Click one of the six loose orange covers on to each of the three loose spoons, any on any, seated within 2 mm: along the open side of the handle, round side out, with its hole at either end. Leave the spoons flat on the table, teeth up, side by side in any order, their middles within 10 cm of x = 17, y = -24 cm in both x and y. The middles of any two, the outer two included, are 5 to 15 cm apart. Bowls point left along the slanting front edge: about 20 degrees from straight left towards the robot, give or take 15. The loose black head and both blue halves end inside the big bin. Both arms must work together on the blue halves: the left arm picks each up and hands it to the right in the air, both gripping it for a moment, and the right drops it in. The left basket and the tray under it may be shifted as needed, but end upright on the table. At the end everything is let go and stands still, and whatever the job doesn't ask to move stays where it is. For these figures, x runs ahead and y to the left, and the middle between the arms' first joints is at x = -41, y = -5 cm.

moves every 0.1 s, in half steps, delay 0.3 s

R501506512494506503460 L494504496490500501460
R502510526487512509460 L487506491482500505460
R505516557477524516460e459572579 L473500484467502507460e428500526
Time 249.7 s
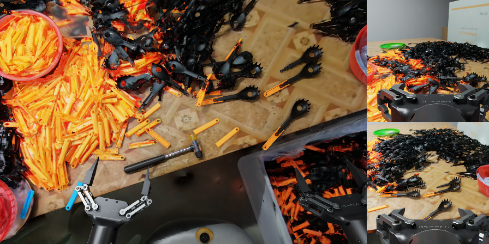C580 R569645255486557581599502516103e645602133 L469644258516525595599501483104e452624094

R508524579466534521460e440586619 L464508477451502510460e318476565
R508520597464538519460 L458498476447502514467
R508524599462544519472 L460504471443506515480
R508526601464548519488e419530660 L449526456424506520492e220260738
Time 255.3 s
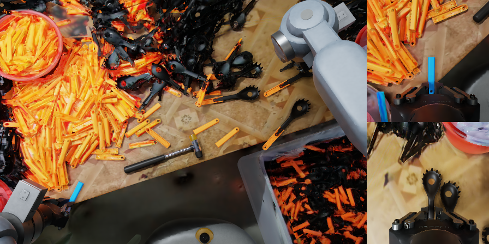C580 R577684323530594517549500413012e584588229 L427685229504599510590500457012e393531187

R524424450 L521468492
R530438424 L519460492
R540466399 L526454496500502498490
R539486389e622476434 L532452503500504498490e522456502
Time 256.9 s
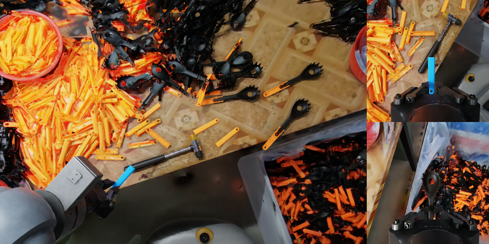C580 R615683252530594517549500413012e650576182 L464657243517598511574495433012e411511197

R528616450 L577506540504518494490
R526624458 L579504545507518493490
R525628462e478566496 L579502543507518493490
R529628462e475574492 L577504542506518495490
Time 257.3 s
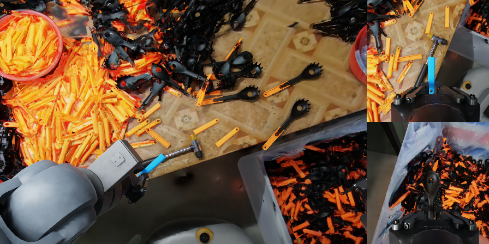C580 R621703237529594517549501413012e652579174 L480658250523597511564494423012e421511207

R527630462 L579504543506518495490
R529628464 L577504542507518493490
R527616470 L579502545509518493490
R524604474 L579502545508518495490
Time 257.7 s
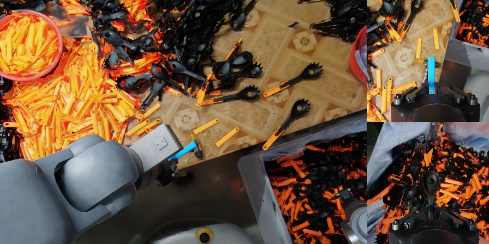C580 R624726231529594517549501413012e648590174 L495658258528595512554495416012e429514215

R517582487 L577502540508516495490e530534531
R513566493e466550493 L573502542508514495490e520540528
R512542501e477534492 L552504528504510494490
R508526501 L534502521502508496490
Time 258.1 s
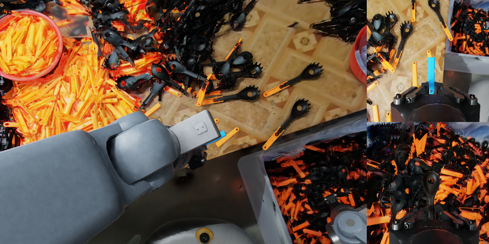C580 R627752224529594517549500413012e639605175 L513659267534593513540498408012e439519222

R506510504502500498519 L515502511
R500504506502500500519 L508500505
R502500504502500500516
R502500506500500500505 Le492508501
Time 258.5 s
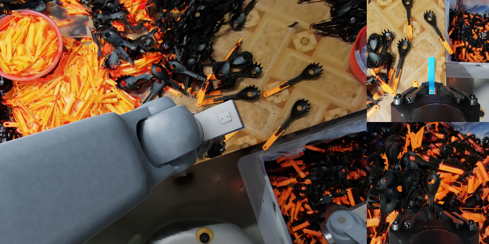C580 R629760223530594516549500413013e635611174 L523659272538592513534500406012e442524226

Le492508501
R500498506
R500498506
R498498506
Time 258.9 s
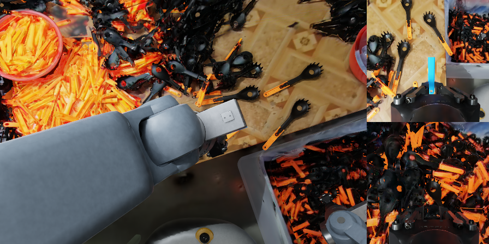C580 R629761223530594516549500413030e634612174 L523659272538591513533500406012e442525226

R498498506
R498498506
R498498506
R498498506
R500498506
R500498504
hold
R496482506502490500500
R491464509502480502500
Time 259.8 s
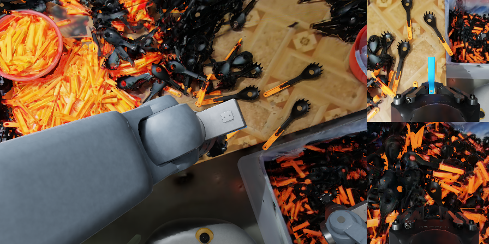C580 R629761223530594516549500413030e635611174 L523659272538591513533500406012e441525226

R481428514502462502500
R470400520502446504500
R460384519502438504500
R458378519504436502500
R450378520504434502500e547410460
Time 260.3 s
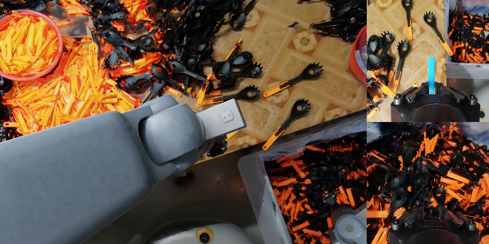C580 R628753225527594522562501421030e640605174 L523659272538591513533500406012e441525226

R450380522504436500500e540418455
R441384533506436498500
R432388541506436498500
R426392542504436496500
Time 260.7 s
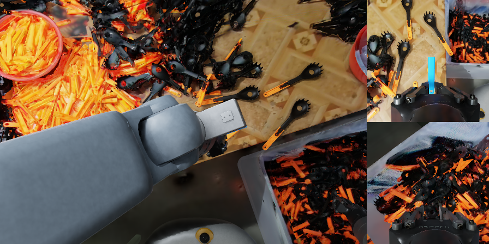C580 R622728229513593533591502459030e652585168 L523659272538591513533500406012e441525226

R428394544504436494500
R426392548502436496500
R430392550502436496500
R431392553504436496500
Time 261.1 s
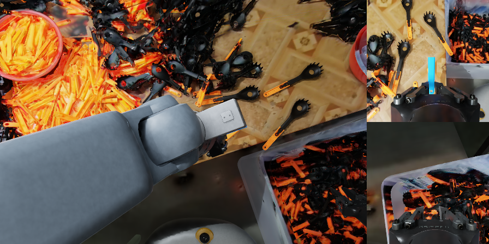C580 R610706236498592538600499506030e656572163 L523659272538591513533500406012e441525226

R434394549502436496500
R431400553500438498500
R427404558500438502500
R424420564500436502500
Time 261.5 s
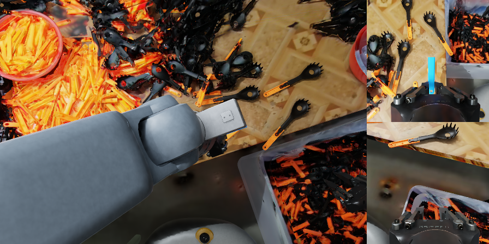C580 R593682246480592533581496558030e657565164 L523659272538591513533500406012e441525226

R424432572500438504500
R418440571499438508500
R422444574499440510500
R422446572499442514500
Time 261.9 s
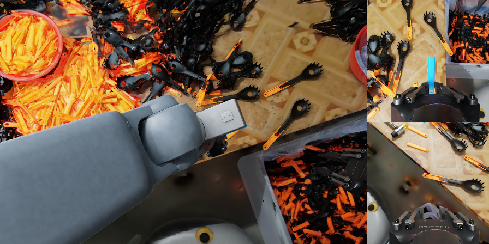C580 R575664256465592518544499590030e653561177 L523659272538591513533500406012e441525226

R422446574501442516500
R428456568501448516500
R427462562501454518500
R435490539501472512500
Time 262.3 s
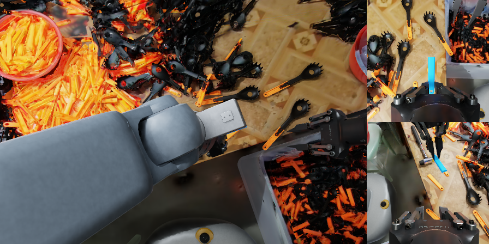C580 R557653266453588499503503600030e644559198 L523659272538591513533500406012e441525226

R440516517502488506500
R458526497500494502500
R472520494
R490512497
